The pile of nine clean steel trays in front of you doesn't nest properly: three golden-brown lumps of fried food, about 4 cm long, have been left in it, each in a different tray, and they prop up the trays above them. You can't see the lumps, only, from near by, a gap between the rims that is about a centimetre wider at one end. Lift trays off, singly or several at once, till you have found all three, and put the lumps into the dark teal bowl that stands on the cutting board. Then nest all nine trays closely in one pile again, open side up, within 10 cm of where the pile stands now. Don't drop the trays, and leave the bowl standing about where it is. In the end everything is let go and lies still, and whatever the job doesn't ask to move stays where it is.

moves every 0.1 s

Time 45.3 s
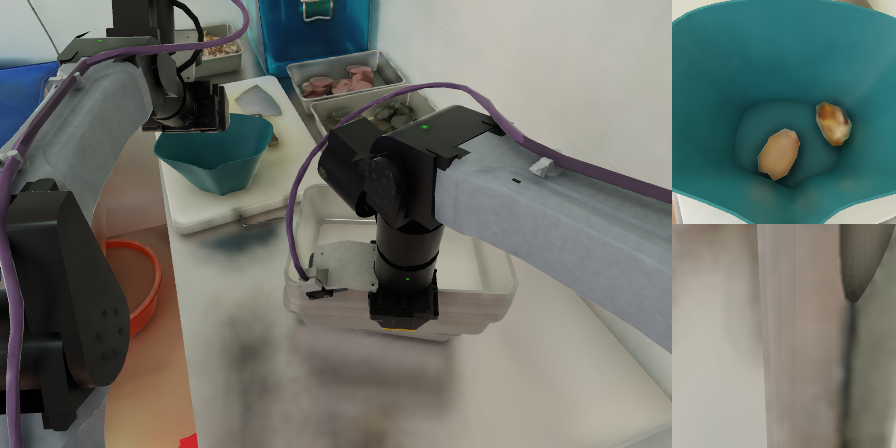C545 R520613321505599514510486598012 L449594398495566575600505502056

R546433487534514506490 L526516478494521504500
R543440491534515506490 L537519467492530507500
R541445494535514507490 L548516459491538508500
R542449494534514507490 L555510455491543508500
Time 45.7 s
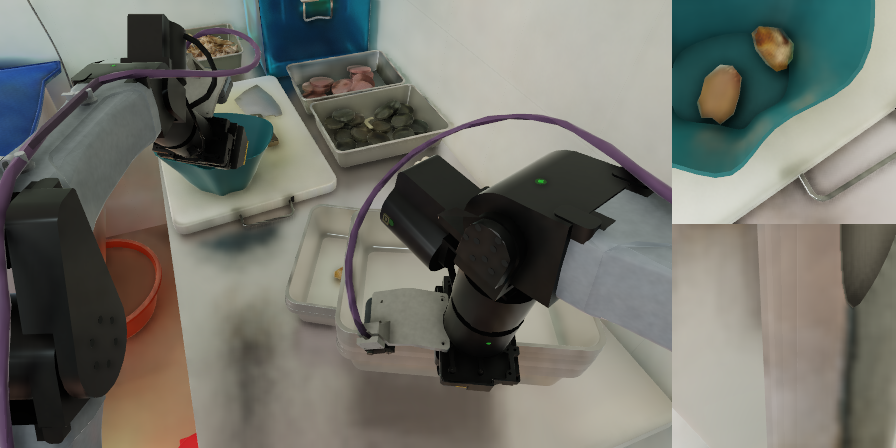C545 R534611305507598516514483598012 L458604391509575566596510475056

R542451494534515506490 L558512452490546508500
R543453496533515505490 L557519447488547509500
R537456503532515504490 L555525444486547509500
R532459508530514503490 L554528441484547509500
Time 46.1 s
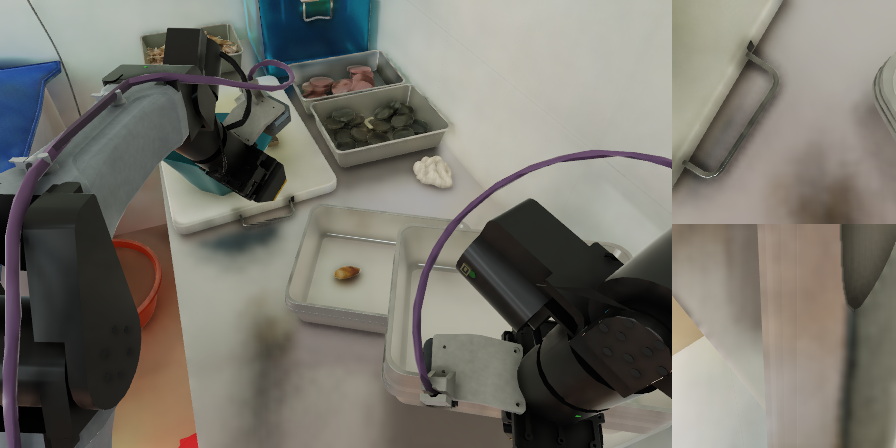C545 R544609293506598521519478596012 L474610379528582550575513435056

R522461519528513502490 L552530441484546509500
R514463528528511502490 L550533442483545509500
R510463533528511503490 L539530453484537508500
R508462535529510503490 L529528461485530506500
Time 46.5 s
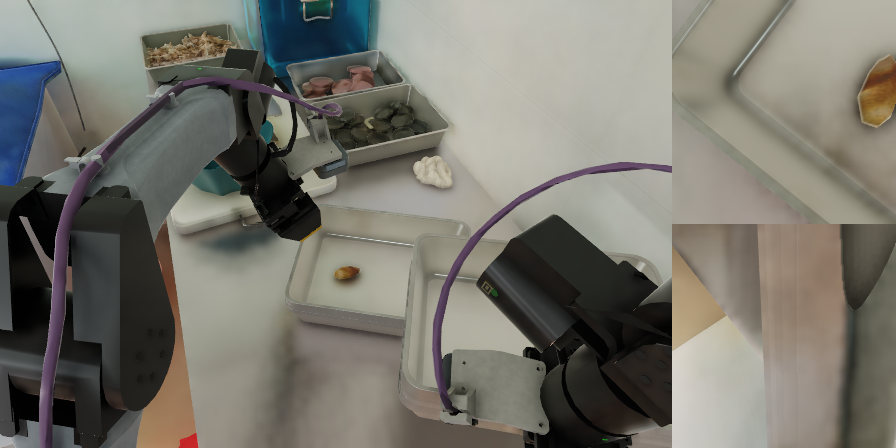C545 R547609290507598520520479596012 L489616366537589528541511410056

R508462535529510503490 L515521471488518504500
R508461535529510503490 L506514478490510502500
R507463535528510503490 L503509484492505501500
R505466534526508502490 L503508486492503500500
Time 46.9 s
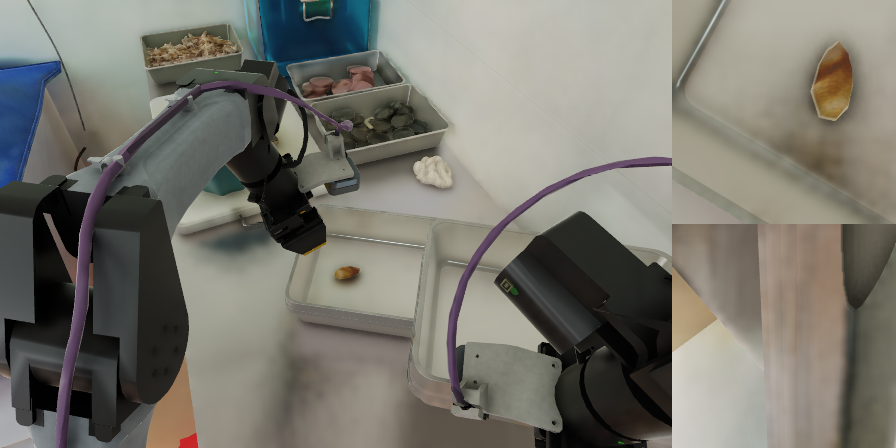C545 R548606291507596526525473593012 L491618363536591521532509406056

R502471533522506501490 L503508487493503500500
R498477531519503501490 L503507488493502500500
R497482527516502501490 L503507489493502500500
R497487522512501500490 L503506492495501499500
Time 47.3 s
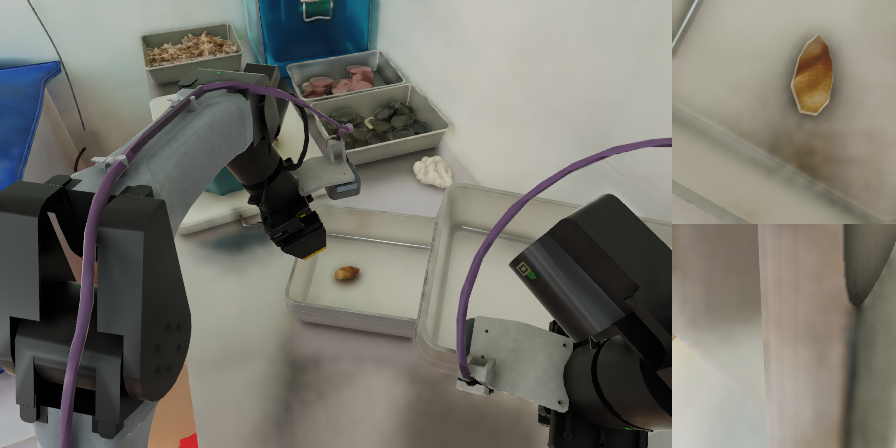C545 R549602296507593537528463588012 L492619361537591517530505405056

R498490516509501500490 L502504495497501499500
R498493511506500500490 L501501497
R497496508504500501490 L500501498
R497498505
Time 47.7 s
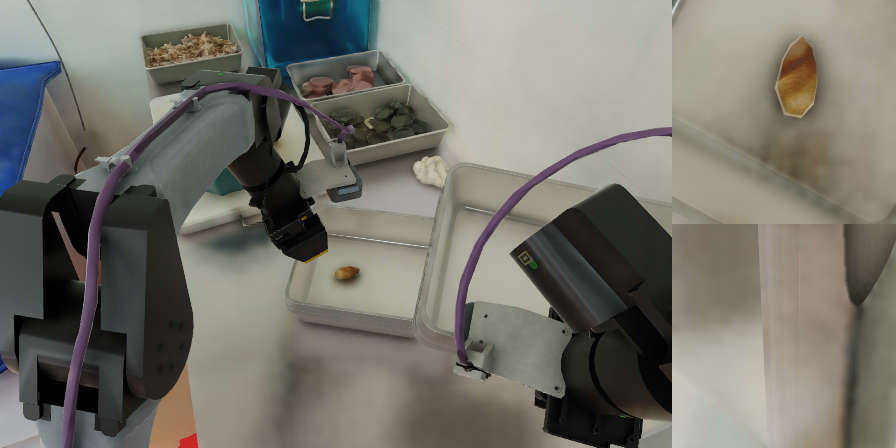C545 R548600299508590542529458586012 L492620360538591515529503404056

R498499502
hold
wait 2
L505508501499502503500
L510515502498505506500
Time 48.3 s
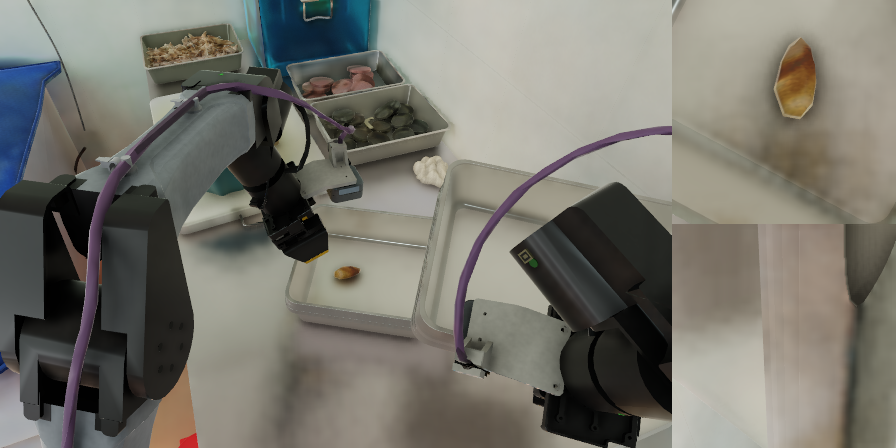C545 R548600299507590543529457585012 L493620360538592514528503404056

L520529504497509510500
L526539507498513515500
L520538507499511515500
L511532506500507513500
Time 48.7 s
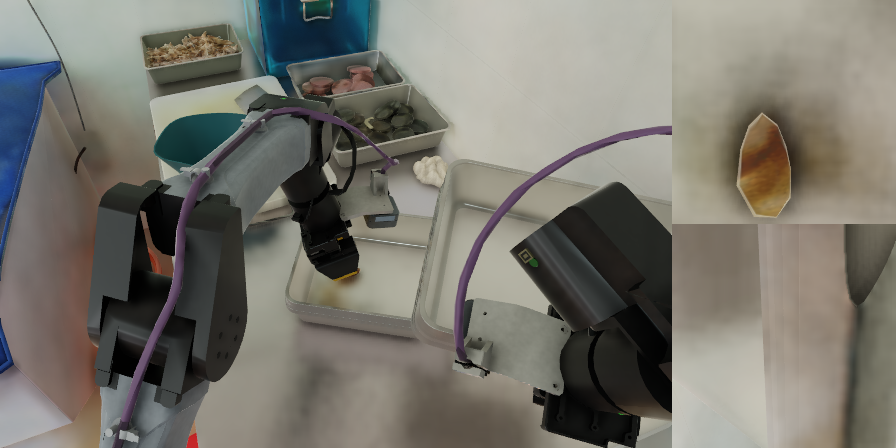C545 R548600299507590543529457585012 L504633360531595505515500401056

L500525506502503509500
L497521508503500507500
L496521510504499505500
L496525510503498505500
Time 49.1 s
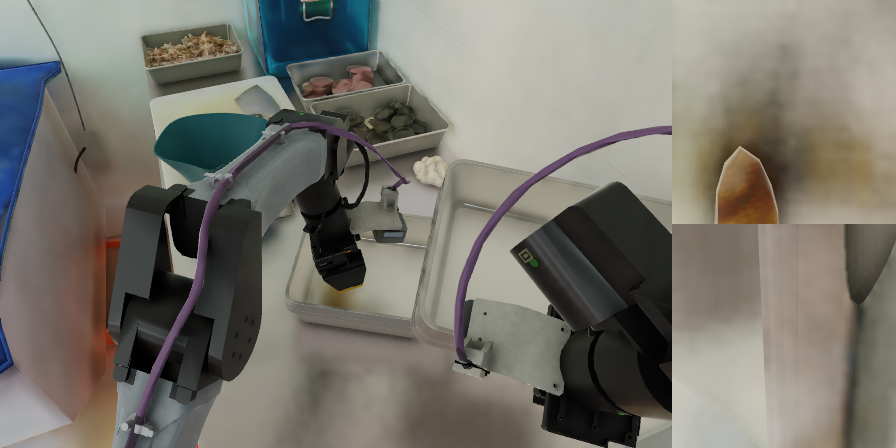C545 R548600299507590543529457585012 L505638360528596503513499401056

L496522509503498505495
L496516509503498504495
L496510508503499504492
L496507508503499504492
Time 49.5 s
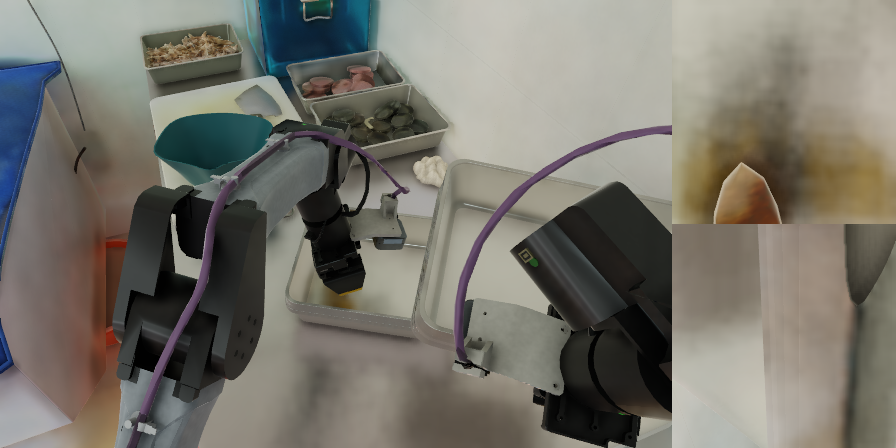C545 R548600299507590543529457585012 L505641360528596503513500401047

L495507507502498504492
L495507507502498504492
L496505506502499503492
L498502505502499502492
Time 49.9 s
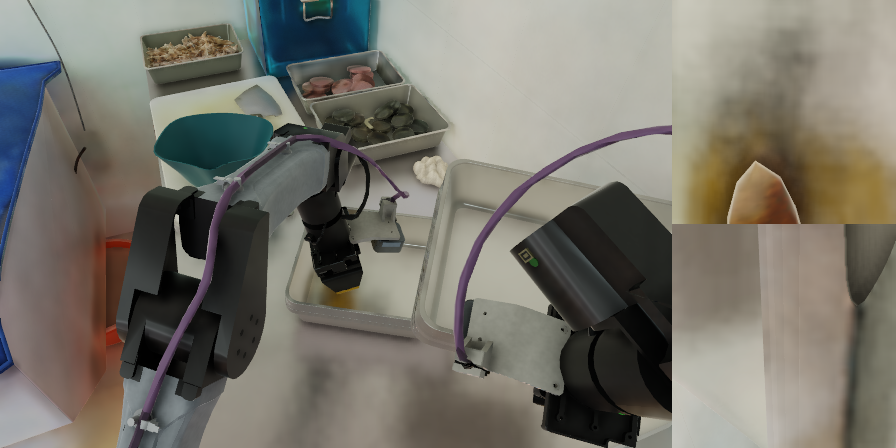C545 R548600299507590543529457585012 L504643361525597504513501401035

L499499504502499501492
L500498502501499500492
L500498501501499500492
L501499500500499500492
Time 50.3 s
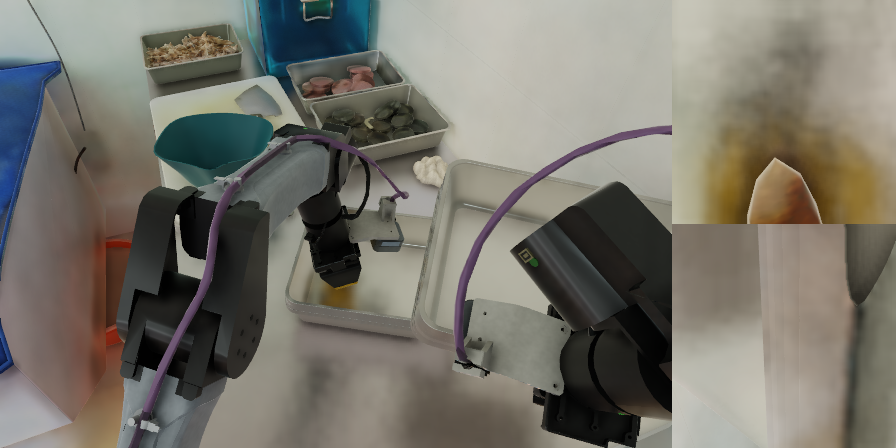C545 R548600299507590543529457586012 L504643362524597506514502401024

L501499500500500500492
L501498499500500500492
L500499499500500500492
L501499499500500499495
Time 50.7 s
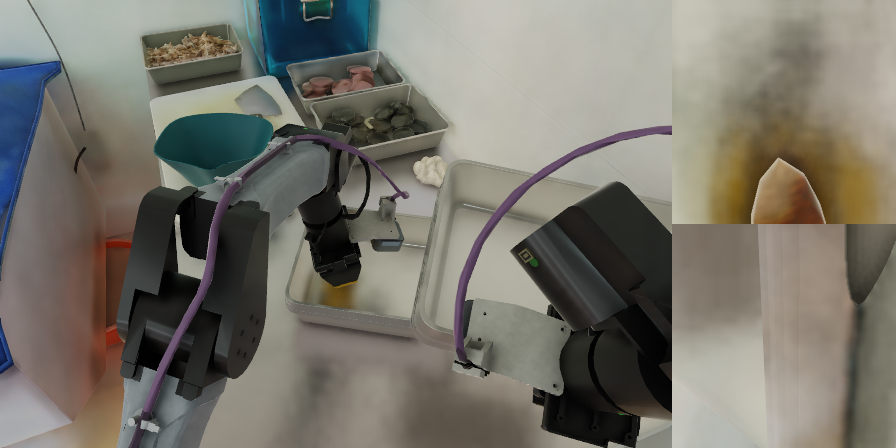C545 R548600299507590543529457586012 L504643362524597506514502401021

L500499499500500499506
L500499499
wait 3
L498490499500499499500
L496482499501497499500
L491463498502494498500
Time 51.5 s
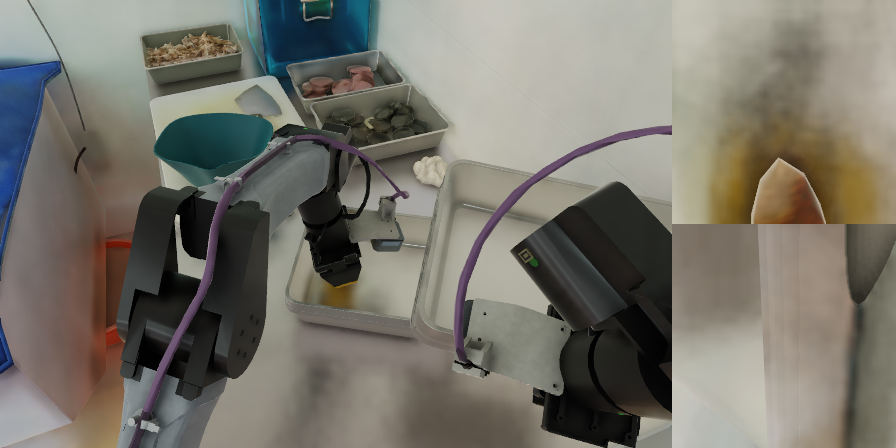C545 R548600299507590543529457586012 L504643362524597506515502401021

L486444498504491497500
L476429504507485494500
L467421510509479492500
R495500506500499500490 L452430521511469490500
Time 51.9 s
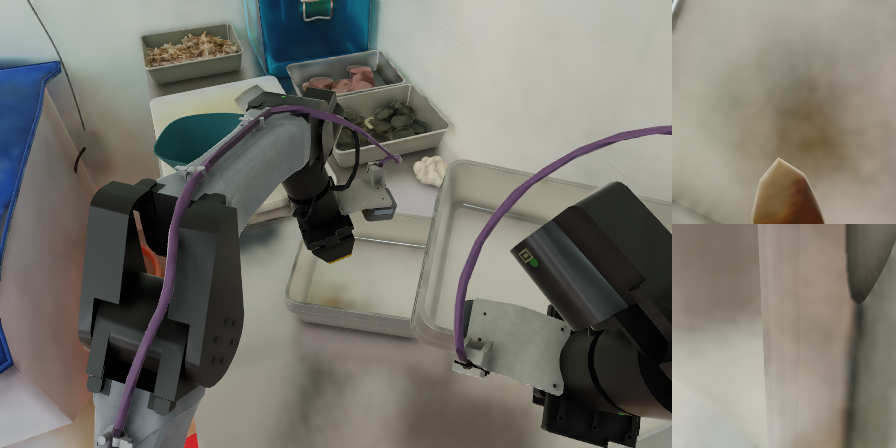C545 R548600299507590543529457586012 L499627365526595517528509405021

R490500511499499499490 L445443527512462488500
R477501525497497499490 L444453533513459486500
R466503537495496499490 L447454542517458485500
R457507544493494498490 L449449548520457484500
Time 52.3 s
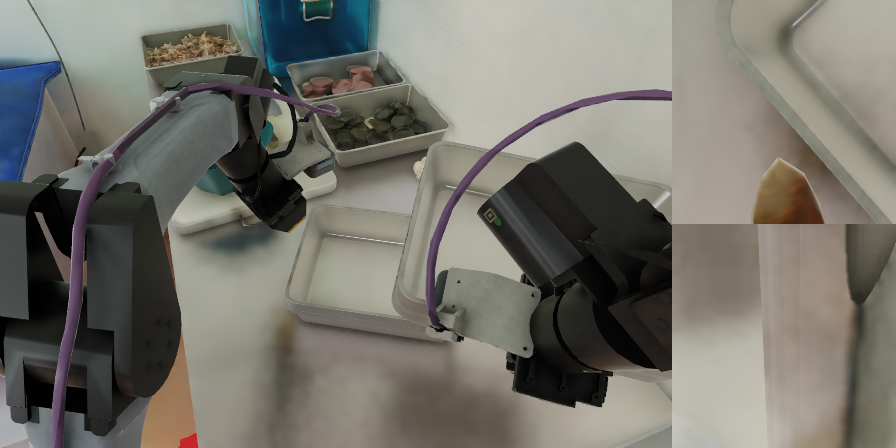C545 R542598307507591541529459586012 L481619372525590535565511425021

R452508546492492499490 L447444549523457485500
R452507544492492500490 L445440550524456486500
R453506542492492500490 L441437550524455487500
R454507539492492499490 L440437550524454488500
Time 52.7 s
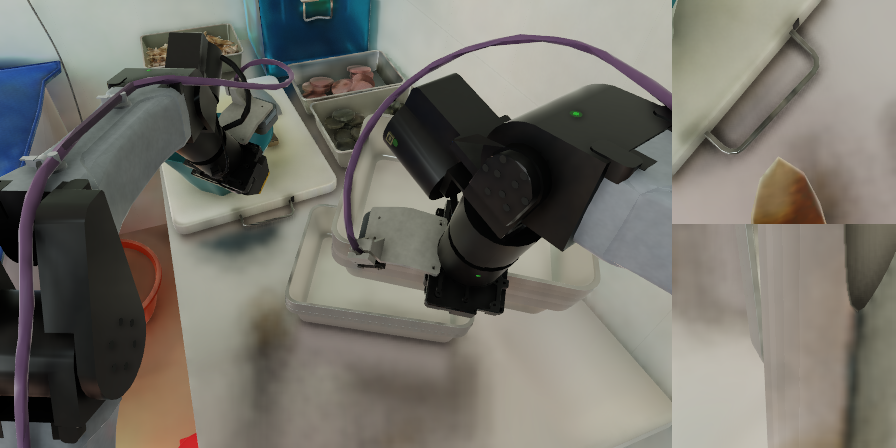C545 R527598325504592538525462589012 L466611384516582555591510460021

R455508535490492498490 L438434549525454488500
R461514525488492497490 L447436544524461491500
R468520514486492496490 L456445538521469493500
R482528496486493495490 L469462527515479496500
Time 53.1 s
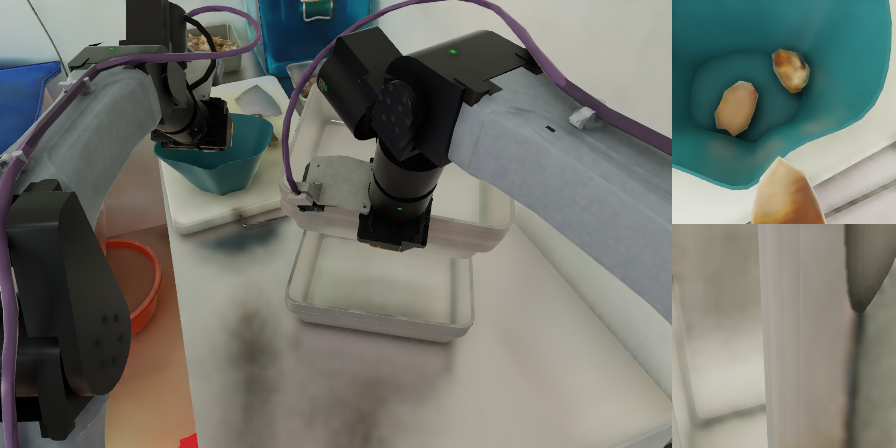C545 R513599342500592539521462590012 L454597394501571570600505494021

R494533483486495494490 L478476520511487499500
R501527475487496495490 L483486515507491500500
R502522477489497495490 L485488514506494501500
R502519478490497496490 L486487513507495501500
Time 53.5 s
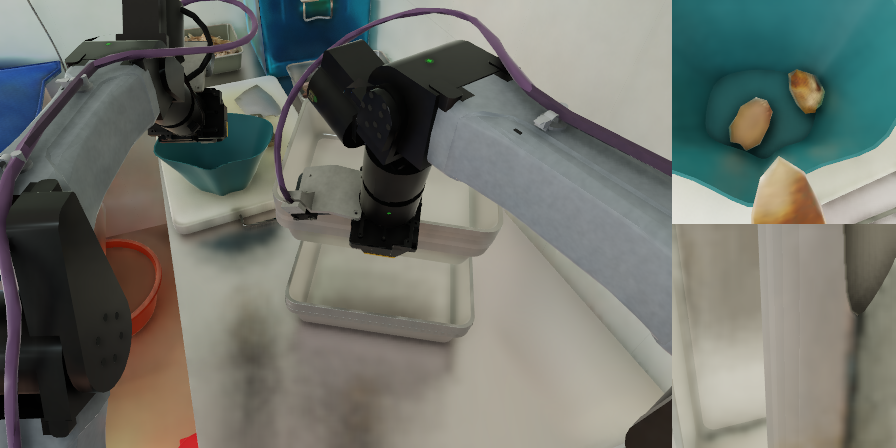C545 R513602342501594535519465592012 L452596396498570572600503500021

R501517479491497496490 L486486512507495502500
R501517479491497496490 L488487510506496502500
R501517479491497496490 L491489508505497502500
R501513481492497497490 L496493505503499501500
